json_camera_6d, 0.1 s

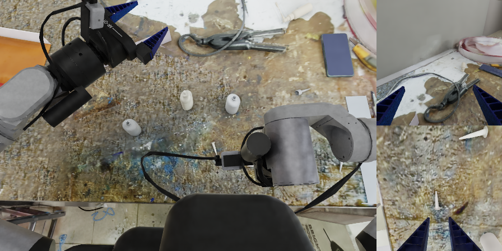R 193 98 651, 5 26 96, -5 -96 26, 30. L -90 -249 553, 72 -66 22, 70 67 -24, 103. Camera 725, -7 -27 -96
{"right": {"position": [0.193, 0.098, 0.651], "rotation": [-0.997, 0.064, 0.037, -0.052, -0.964, 0.261], "gripper": 0.030}, "left": {"position": [-0.090, -0.249, 0.553], "rotation": [-0.013, -0.330, -0.944, 0.698, 0.673, -0.245], "gripper": 0.103}}

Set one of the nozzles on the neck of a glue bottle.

{"right": {"position": [0.193, 0.103, 0.654], "rotation": [-0.996, 0.076, 0.049, -0.060, -0.961, 0.270], "gripper": 0.030}, "left": {"position": [-0.089, -0.249, 0.553], "rotation": [-0.014, -0.330, -0.944, 0.698, 0.673, -0.246], "gripper": 0.103}}
